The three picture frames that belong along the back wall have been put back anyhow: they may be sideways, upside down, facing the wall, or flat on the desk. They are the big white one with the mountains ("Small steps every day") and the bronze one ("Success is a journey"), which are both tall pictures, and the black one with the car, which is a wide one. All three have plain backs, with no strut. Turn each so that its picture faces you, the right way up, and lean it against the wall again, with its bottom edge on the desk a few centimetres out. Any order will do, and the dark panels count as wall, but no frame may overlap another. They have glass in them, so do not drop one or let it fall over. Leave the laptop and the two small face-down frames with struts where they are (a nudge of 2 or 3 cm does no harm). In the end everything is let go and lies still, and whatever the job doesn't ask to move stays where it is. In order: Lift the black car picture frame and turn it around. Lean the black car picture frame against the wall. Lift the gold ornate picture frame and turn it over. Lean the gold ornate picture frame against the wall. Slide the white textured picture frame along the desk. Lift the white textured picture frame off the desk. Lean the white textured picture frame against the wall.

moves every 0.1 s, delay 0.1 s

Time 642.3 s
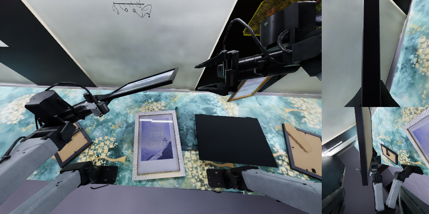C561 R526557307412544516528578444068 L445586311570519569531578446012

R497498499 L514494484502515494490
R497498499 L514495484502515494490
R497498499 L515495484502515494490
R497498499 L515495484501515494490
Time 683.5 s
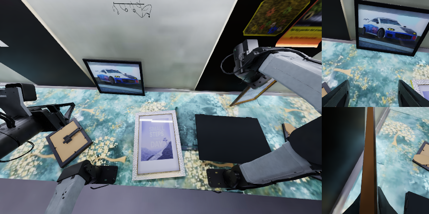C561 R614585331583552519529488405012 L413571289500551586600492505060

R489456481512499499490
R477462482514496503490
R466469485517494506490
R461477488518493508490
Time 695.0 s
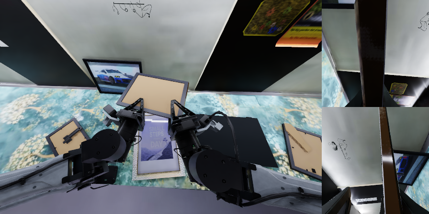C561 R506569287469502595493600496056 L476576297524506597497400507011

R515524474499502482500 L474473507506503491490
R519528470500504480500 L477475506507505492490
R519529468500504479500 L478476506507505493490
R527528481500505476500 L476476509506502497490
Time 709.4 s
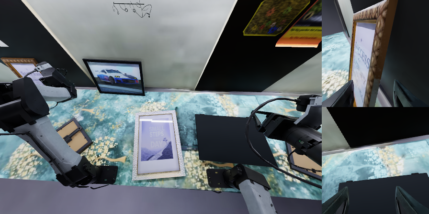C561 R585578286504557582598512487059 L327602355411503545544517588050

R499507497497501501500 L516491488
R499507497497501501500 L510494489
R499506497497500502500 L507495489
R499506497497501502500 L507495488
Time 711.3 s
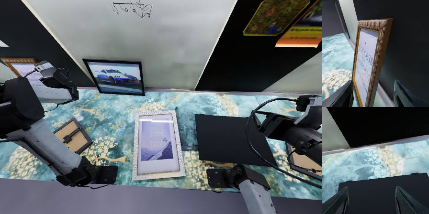C561 R585578286504557582598512487059 L334597351411501545545515588051

R499506497497501502500 L501508499497500498500
R499506497497501502500 L501508500497500499500
R499506497497501501500 L501507500497500499500
R499506497497501501500 L501507500497500499500
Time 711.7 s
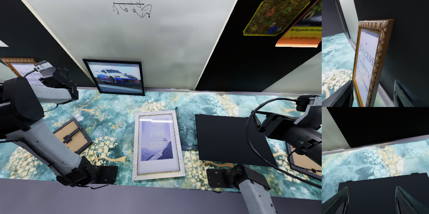C561 R585578286504557582598512487059 L335597351411501545544515588051

R499506497497501501500 L495509497495504497500
R499506497497501502500 L490510494493508495500
R499506497497501502500 L483512489490514492508
R499506497497500502500 L476512485489518489507
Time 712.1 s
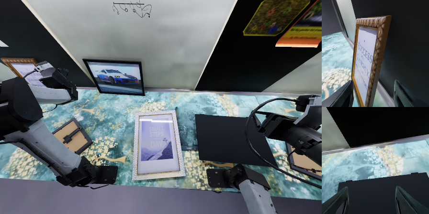C561 R585578286504558582598511487059 L334598350412505548548517586052

R499505497 L473515484487521487507
R499505498 L476519487486523486500
R498504498 L481526492484526485506
R499504498 L483528496484528484500
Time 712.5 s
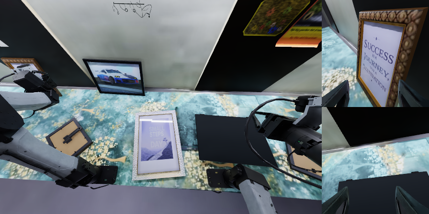C561 R585578285504558581598512487059 L323598342421517559561518577061

R499504498 L482526500485529485505
R499504499 L481523502486529486500
R499503499 L483530504486529487500
R499503499 L484545504485530485500
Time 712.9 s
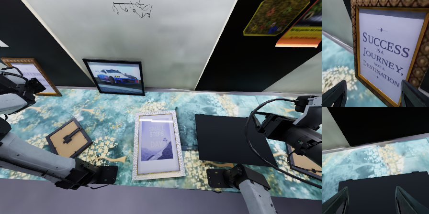C561 R585578285504558581598512487059 L313598339437531572578517560067

R499503498 L487560502484530483500
R499503498 L489564500485530482500
R499503498 L492562497487530483500
R499503498 L497556496489529485500
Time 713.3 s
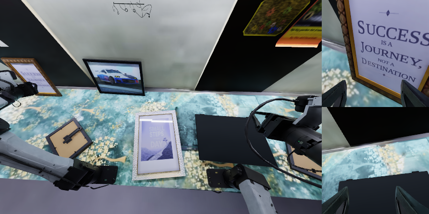C561 R585579285504558581598512487059 L303607340459545580591514539067

R499503498 L504547495492524487500
R499503499 L509545494493522487500
R499502499 L511541494494520488500
L509538495496518489500
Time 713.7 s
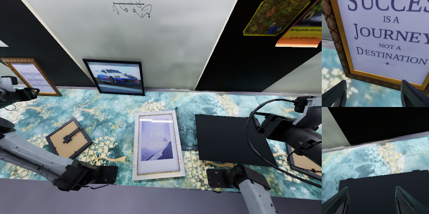C561 R585579285503559581598513487059 L300615339479553582598509519067

L509538492496515490500
L510534492497511490500
L510531492497510491500
L510528493498510492500
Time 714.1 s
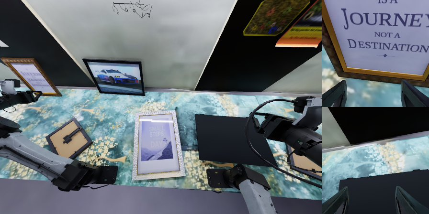C561 R585579285503559580598513487059 L300620339490556583600505508067

L508527493498510492500
L508529492498509492500
L508529491498508491500
L509527492498506491500
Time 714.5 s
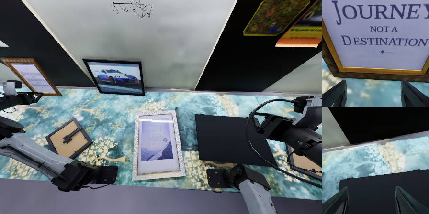C561 R585579285503560580598513487059 L300622338496557582600504502067

L508523493499505492500
L508520494500504493500
L506519495500504494500
L506519495500503494500
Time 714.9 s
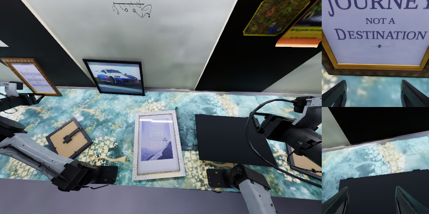C561 R585579285503560580598513487059 L300624338499558582600502500067

L505519495500503494500
L505519495500503494500
L505519495500503494500
L505519495500503494500
L505519495500503493500
L505519495500503493500
L505519495500502494500
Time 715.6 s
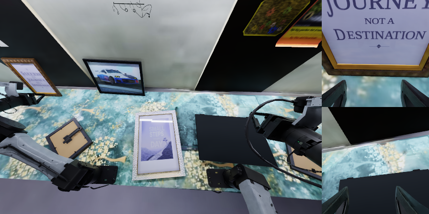C561 R585579285503560580598513487059 L301624338499558582600503499067

L505519495500502494500
L500500500500500500500
L500500500
hold
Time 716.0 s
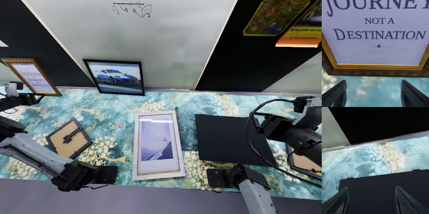C561 R585579285503560580598513487059 L300624338499558581600503499067

L500501498
L501501497
L501501498
L502501498
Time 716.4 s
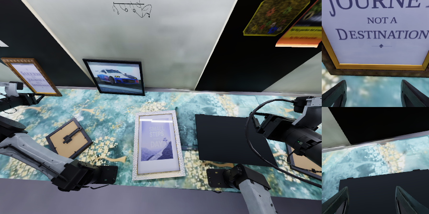C561 R585579285503560580598513487059 L300624338498558581600504500067

L502500498
L501500498
L501500497
L501499497
L501502499500498498492
L501504500500495497492
L500506501500491497478
L499504503501489497482
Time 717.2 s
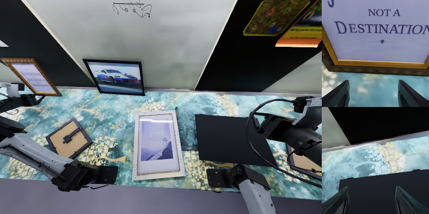C561 R585579285503560580598513487059 L300627337497559581600502503056

L497501506502487499473
L496499509502486500482
L494499508502485500475
L492499508502485500483
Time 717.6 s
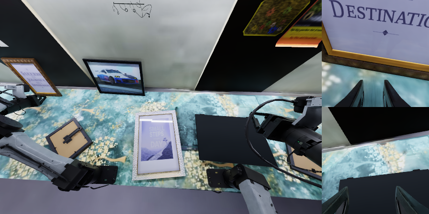C561 R585579285503560580598513487059 L301631338489561579599499515021

L492499509502488500490
L493498511502491500500
L495497512502495501500
L497499513502497500500
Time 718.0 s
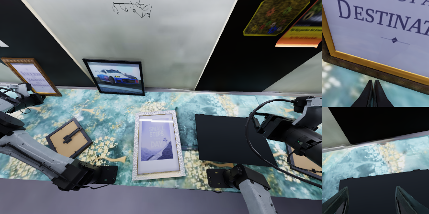C561 R585579285503560580598513487059 L300632341480560577596499526004

L498500514
L497500516
L498505516
L499513514
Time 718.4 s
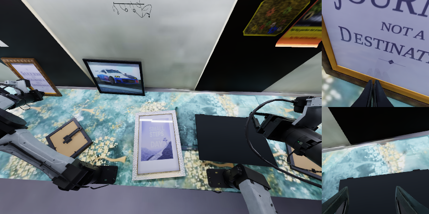C561 R585579285503560580598513487059 L299626346476557579596501528004

L502523509498499496500
L504526509497500495500
L507527510497500495500
L507527512497501495500
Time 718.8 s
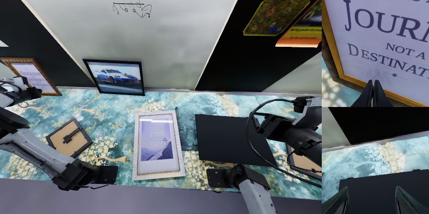C561 R585579285503560580598513487059 L297625347474556578595502531004

L509528514497502495500
L510529515497502495500
L512530512497502494500
L513532509496502494500
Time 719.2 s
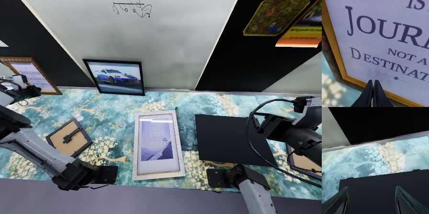C561 R585579285503560580598513487059 L296623349472556578595503532004

L513533508496503494500
L513533508497503494500
L513532507497504494500
L513533507497504494500
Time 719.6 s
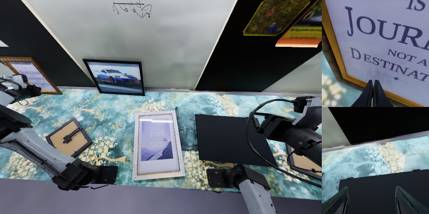C561 R585579285503560580598513487059 L296623350471556578595503533004

L513533507497504494500
L513532507497504494500
L513532507497504494500
L513532507497504494500
L513532507497504494500
L513532507497504494500
L513531506497503494500
L512523505497503495500
L508508503499502497500
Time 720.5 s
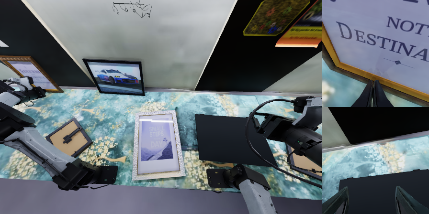C561 R585579285503560580598513487059 L298631351475559577595500531004

L501496500
L496491497
L495490497
L495491497
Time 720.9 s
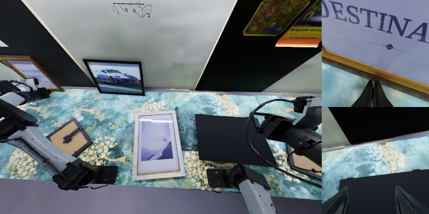C561 R585579285503560580598513487059 L300634352477561576596499530004

L495491497
L495490497
L495490497
L495490497
L495490497
L495488491
L495486486
L498479477
L500469470
L506459463500499502505
L509449462500499504505
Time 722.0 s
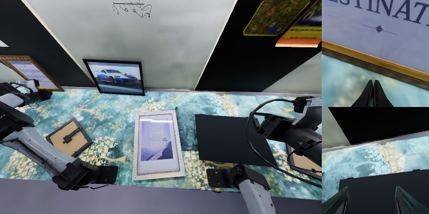C561 R585579285503560580598513487059 L304634348481562576596495528004

L520449473498500505509
L529456485496501505507
L536468492493501504500
L529482494493500503500
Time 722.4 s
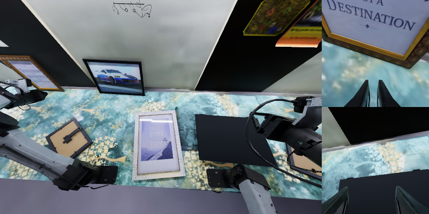C561 R585579285503560580598513487059 L311624340481564574596495528012

L531488493491499502506
L531488489491498502506
L535486487490498502500
L525482488493498504500
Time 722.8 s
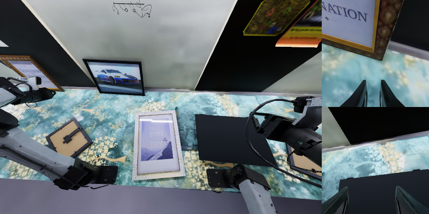C561 R585579285503560580598513487059 L324624341486571569597495525018

L526481490493498504507
L528484488492497503507
L535487486491497502500
L527487488493497502500
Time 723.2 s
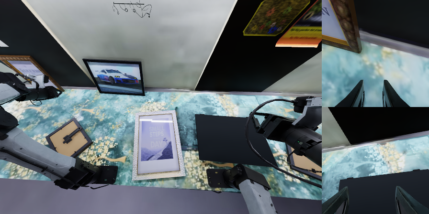C561 R585579285503560580598513487059 L336622341487576564597497522024

L528487488493497502507
L528488486493496502507
L535490484491496502500
L526489486493496502500
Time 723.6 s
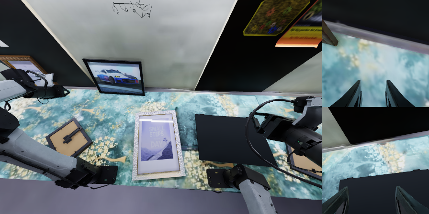C561 R585579285503560580598513487059 L348622341489580559598498521031

L527488487494496502507
L528490485493496502507
L534492483492496502500
L525490485494496502500
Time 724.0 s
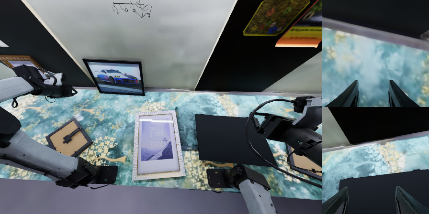C561 R585579285503560580598513487059 L360621340491584553598498519037

L527490485494496502507
L527491484494495502507
L533492482493495502500
L525492484494496502500
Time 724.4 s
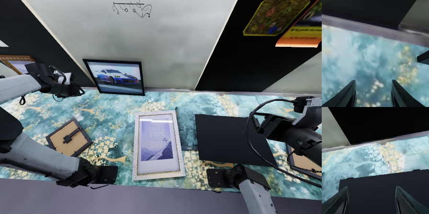C561 R585579285503560580598513487059 L372621339492587548598499518044

L526492485494496502508
L526493483494495503508
L532494481493495503500
L525492483495496503500
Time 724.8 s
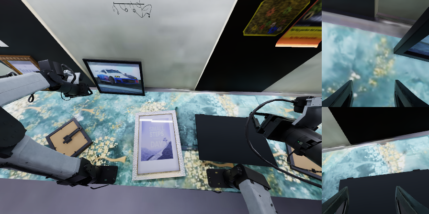C561 R585579285503560580598513487059 L384621338494590543599499517051

L525492484495496502508
L525493482495495502508
L530494480493495502500
L523494482495496503500
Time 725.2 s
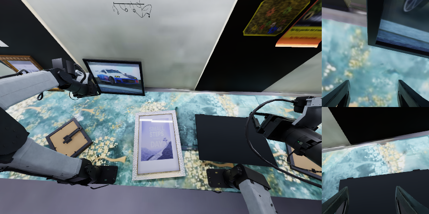C561 R585579285503560580598513487059 L396620336496592539599498515058

L524493482495496503507
L523493481495495503507
L529493480494495503500
L521493482495495503500
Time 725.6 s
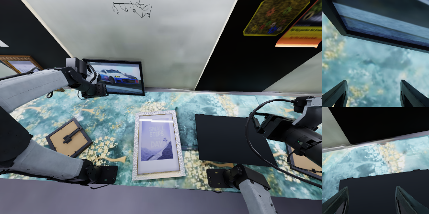C561 R585579285503560580598513487059 L408620334497594534599498513065

L521493482495495503509
L521492482495495503509
L527491482495496503500
L520489486497496503500
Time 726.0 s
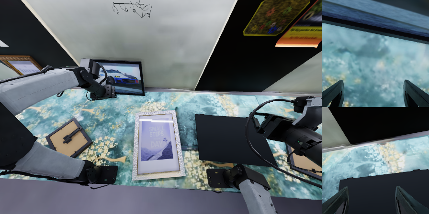C561 R585579285503560580598513487059 L420621330498596527599498512073

L520488487497496503500
L521489487496495504500
L526490486495496504500
L520493488496496504500
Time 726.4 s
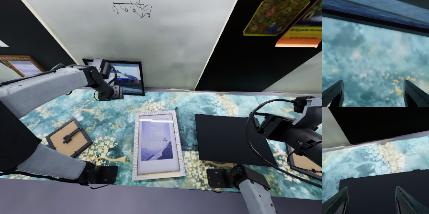C561 R585579285503560580598513487059 L432620328500597524599498511073

L519498486495496504500
L519501485493495505500
L525500486493496505500
L519499489495496505500
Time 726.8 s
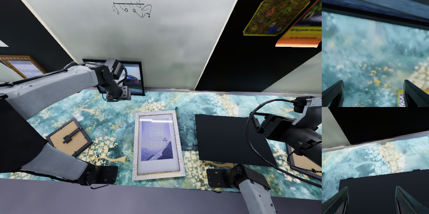C561 R585579285503560580598513487059 L444619325501598519600497510073

L519499488494496505500
L519500488494496505500
L525501489493496505500
L518501489495497505500
